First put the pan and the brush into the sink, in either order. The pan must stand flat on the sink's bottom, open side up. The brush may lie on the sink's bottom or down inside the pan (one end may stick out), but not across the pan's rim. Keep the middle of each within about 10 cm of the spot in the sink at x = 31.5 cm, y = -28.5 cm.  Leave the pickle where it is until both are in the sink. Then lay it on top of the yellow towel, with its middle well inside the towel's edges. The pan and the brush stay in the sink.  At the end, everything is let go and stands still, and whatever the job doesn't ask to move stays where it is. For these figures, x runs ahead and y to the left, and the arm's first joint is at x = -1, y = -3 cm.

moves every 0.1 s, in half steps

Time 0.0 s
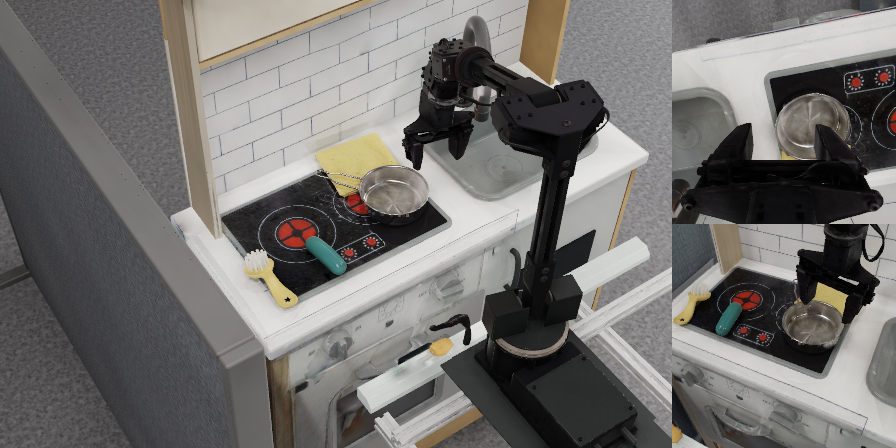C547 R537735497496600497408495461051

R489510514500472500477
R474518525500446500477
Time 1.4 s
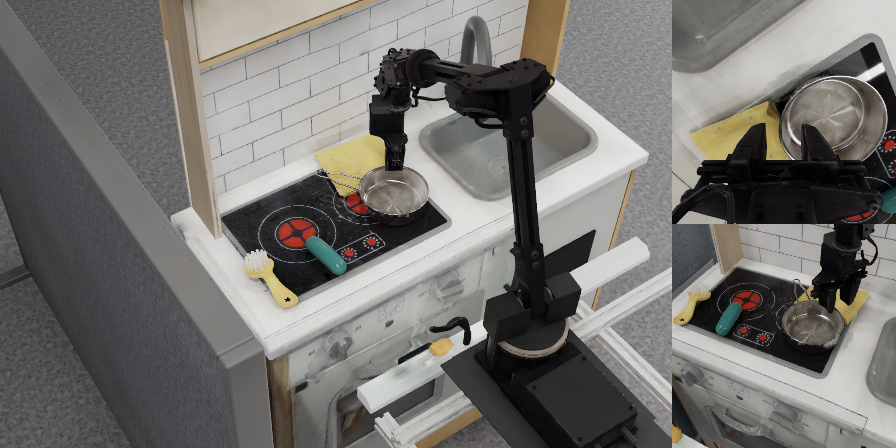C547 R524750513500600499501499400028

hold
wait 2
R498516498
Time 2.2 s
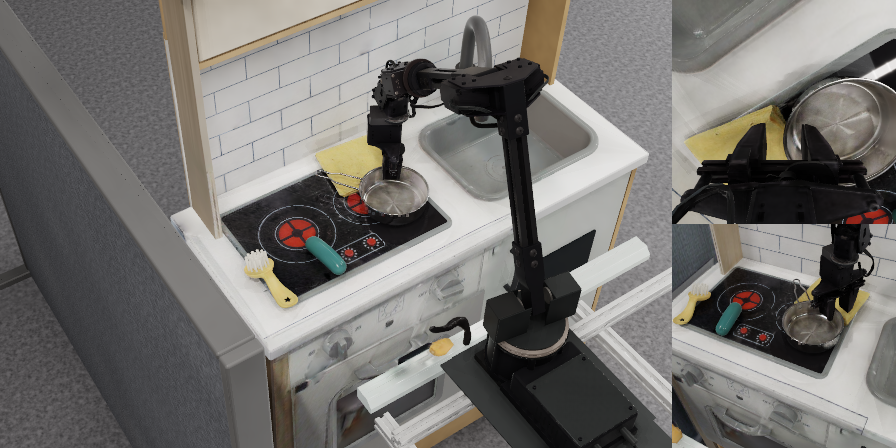C547 R523755514499600501502501400026

R501518494496502499492
R501510494498500500476
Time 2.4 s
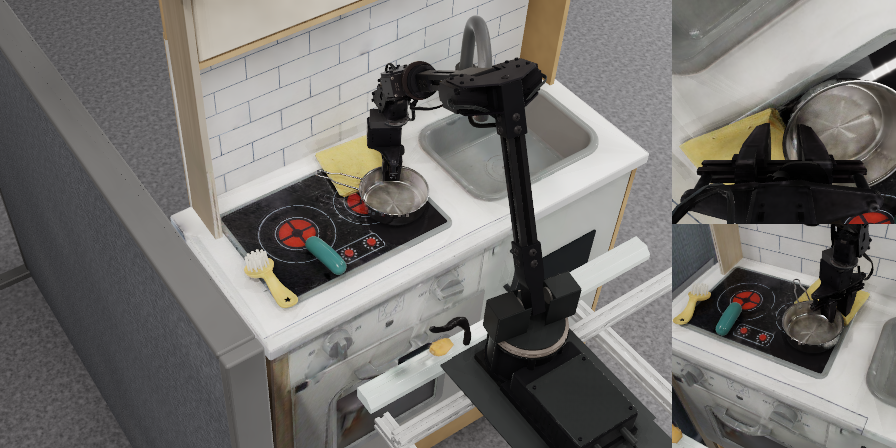C547 R523757513499600501502501400014

R501506494498500500479
R499504494498500500493
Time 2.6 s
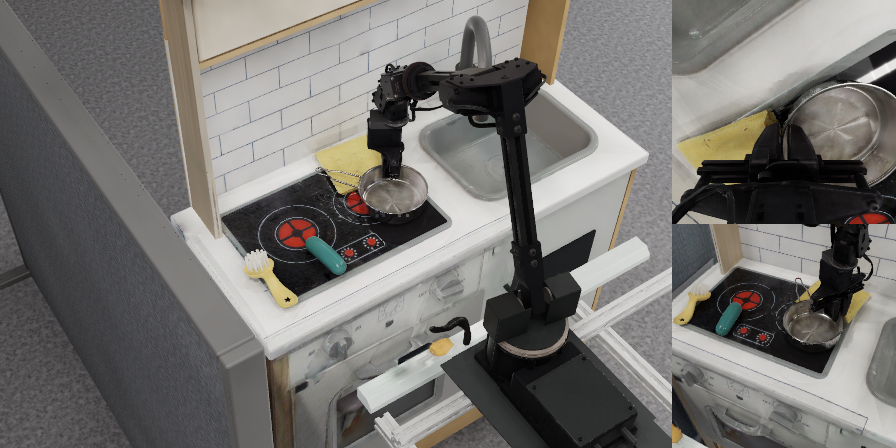C547 R523757513499600501502501400006

R501504496498502500495
R501504494498502500495
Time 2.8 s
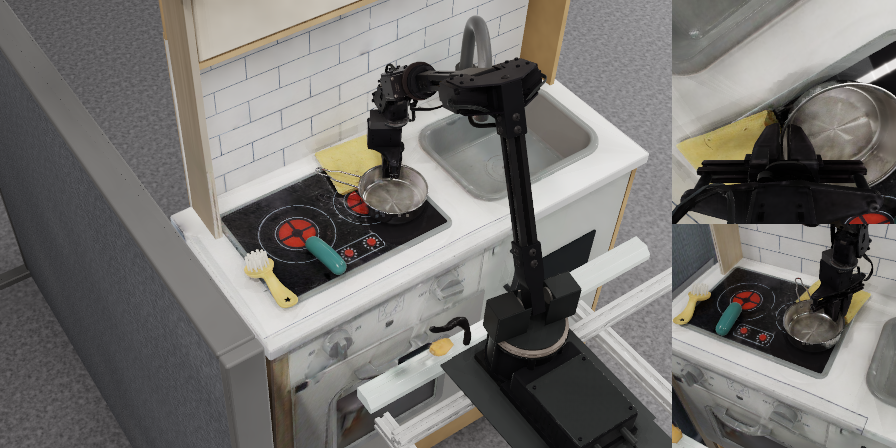C547 R523757513499600501502501400006

R501504494498502500495
R500486500
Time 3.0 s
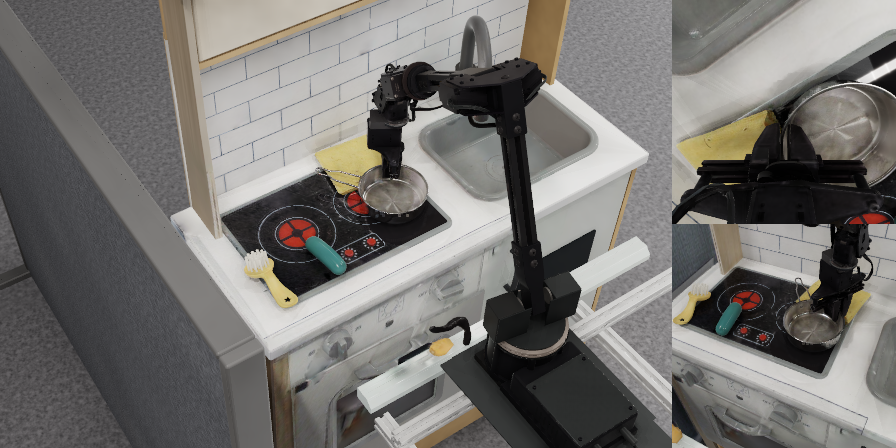C547 R523757513499600501502501400006

R497470504
R498450508
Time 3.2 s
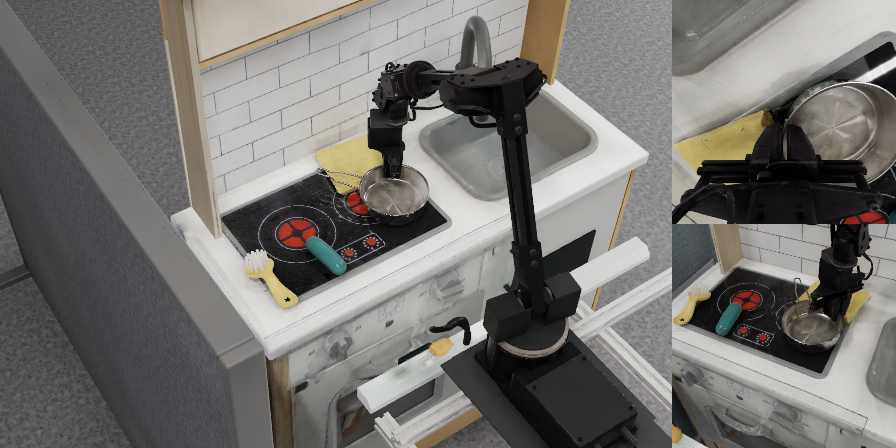C547 R524756512500600498502498400005

R503438507
R502452509
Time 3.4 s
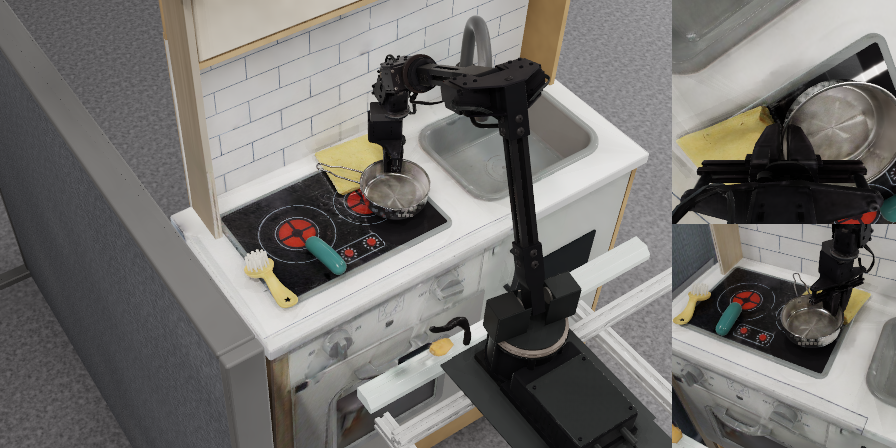C547 R524752512500600497502497400005

R500470510505502503496
R501486504
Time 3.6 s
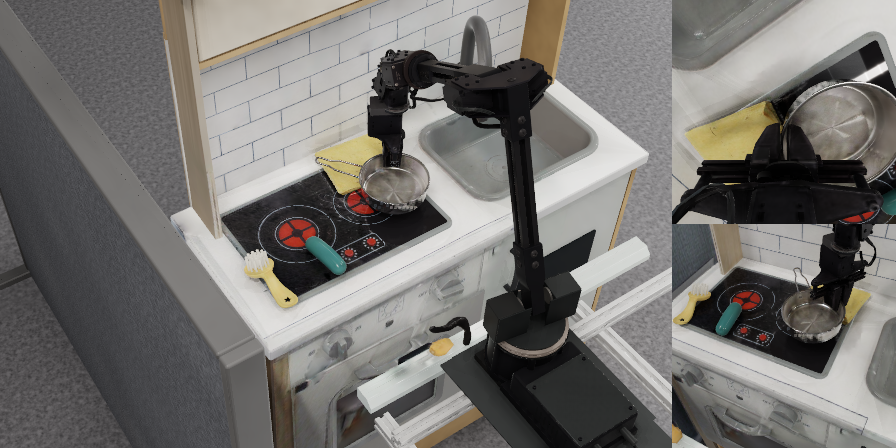C547 R523751513500600498502498400005

R499488504
R499488504
R499488504
R502490502
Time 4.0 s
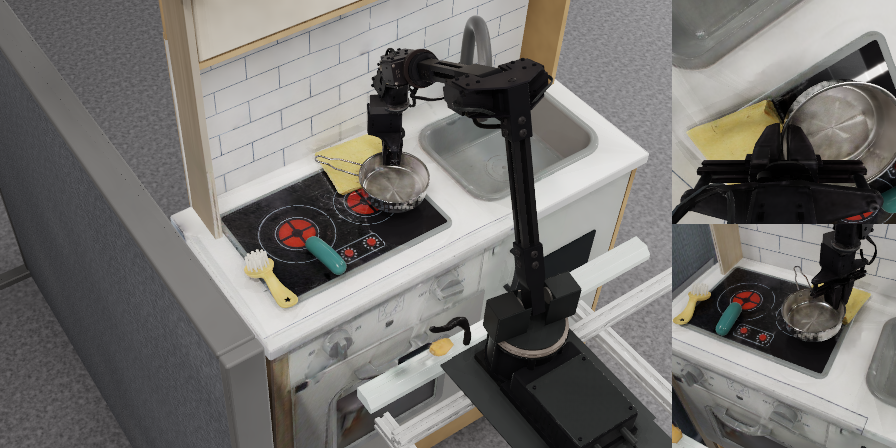C547 R523750513500600499502499400005

R500492502
R500496500
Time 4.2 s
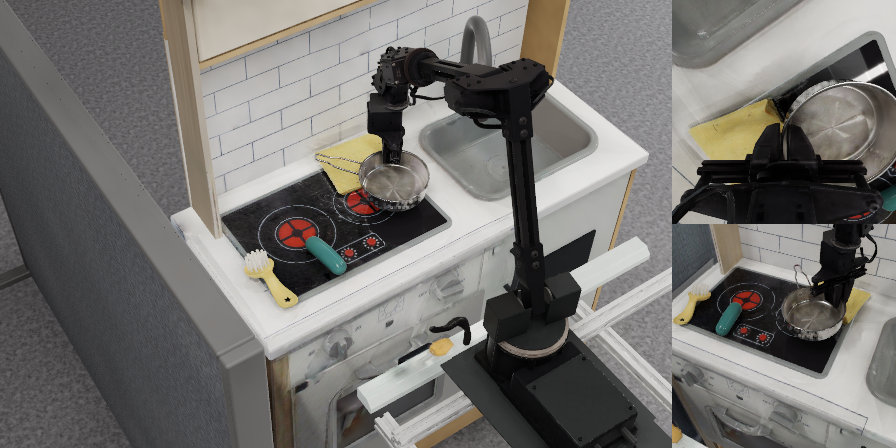C547 R523749513500600499502499400005

hold
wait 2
R513498497500508500496
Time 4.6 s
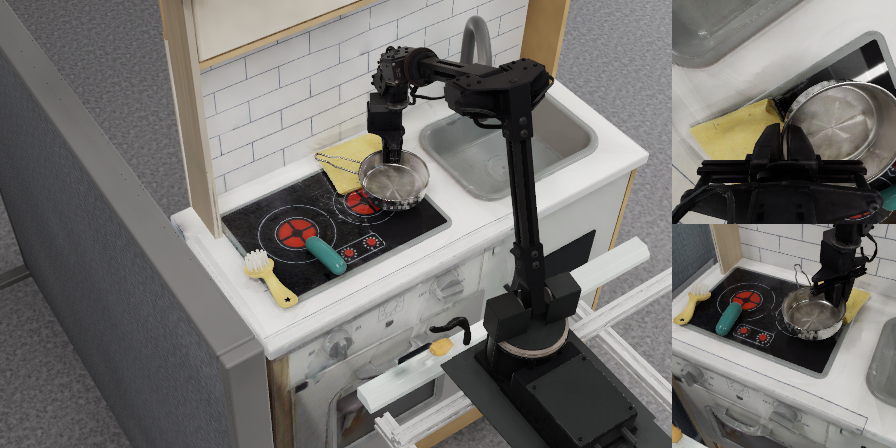C547 R523749513500600499502499400005

R526496491500514500496
R543498488500528500496
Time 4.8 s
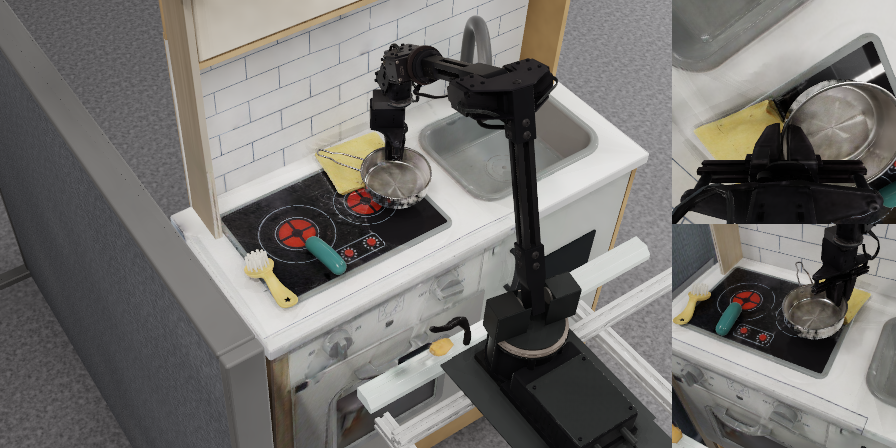C547 R525748512499600499498499400005

R559502490500538500496
R576506489500548500496
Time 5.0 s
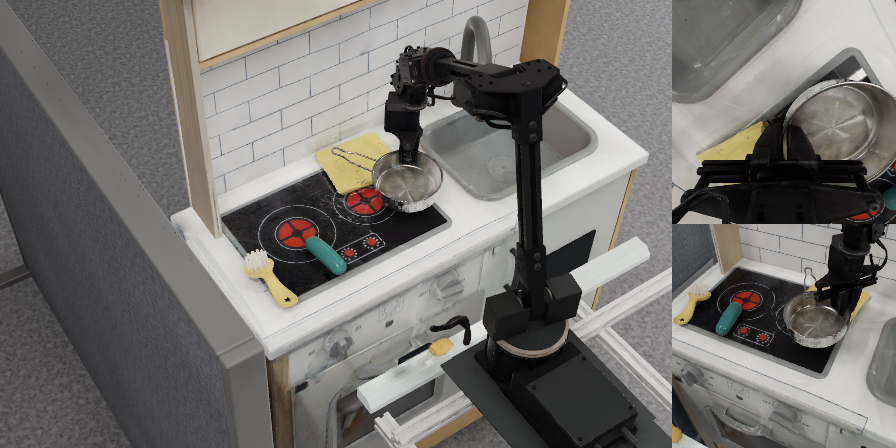C547 R531748511500600498484498401005

R584506490502556500496
R589510492500556500496
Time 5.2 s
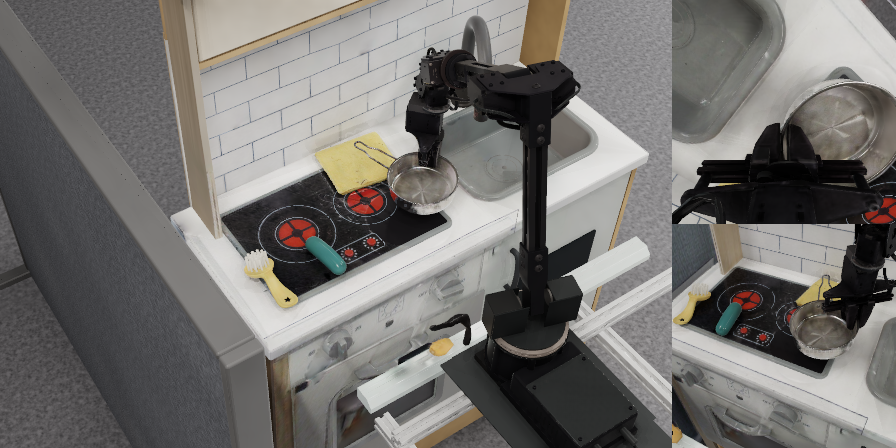C547 R539749510500600499466499406005

R593512494500558500496
R594518499500558500496
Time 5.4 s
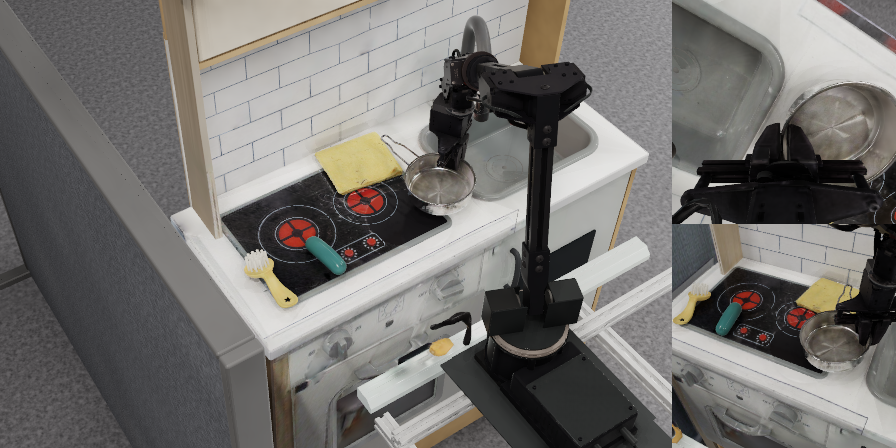C547 R547749510499600499449499414005

R593522503500558500496
R591518516500560500496
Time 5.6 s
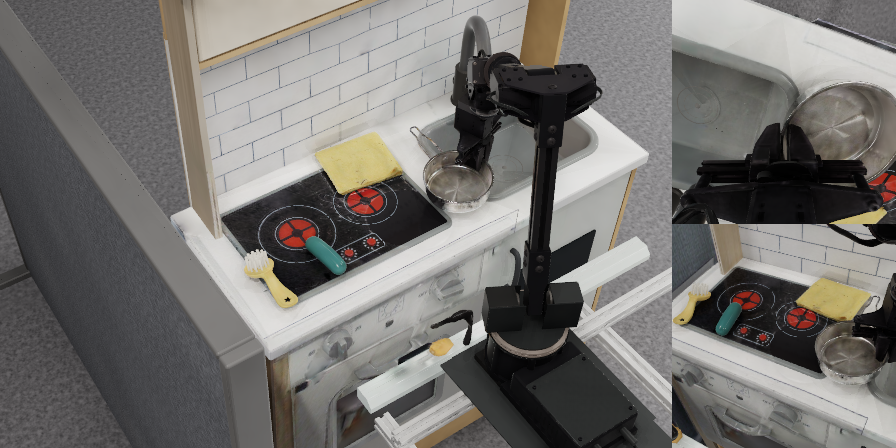C547 R555750511499600500433499426005

R587514526500558500496
R575514534498552500496
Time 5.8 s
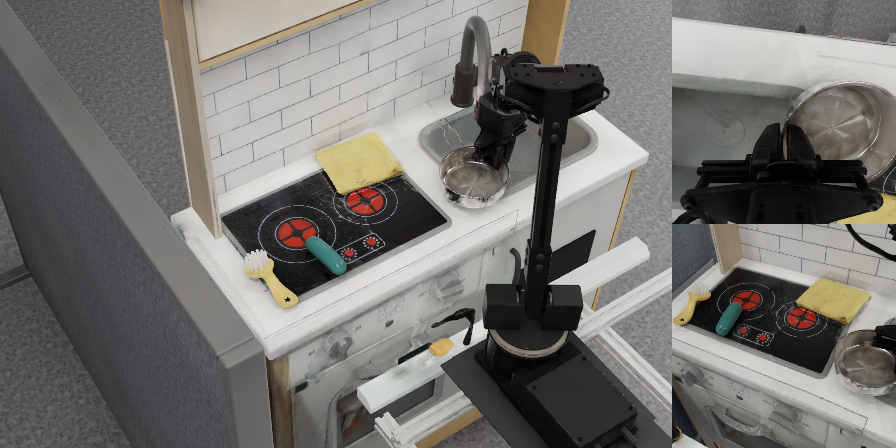C547 R563751514499600501420500440005

R565510544500548500496
R552516543498544500496
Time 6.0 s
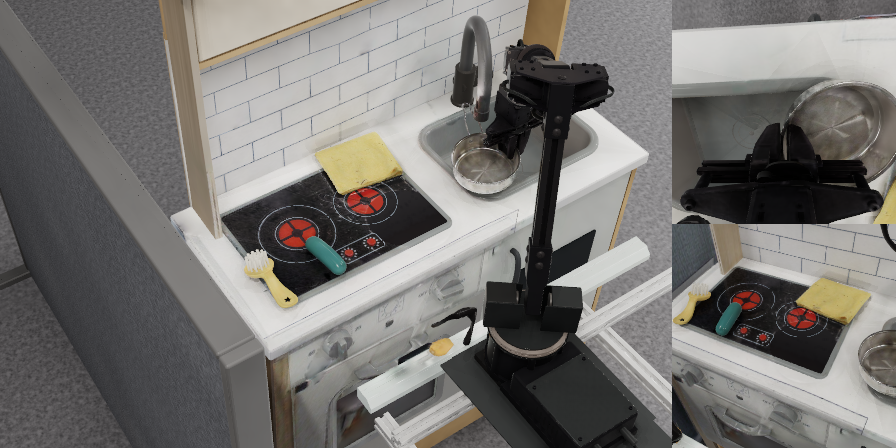C547 R568751519499600503411500453005

R541520541496538499496
R531536537496532499496
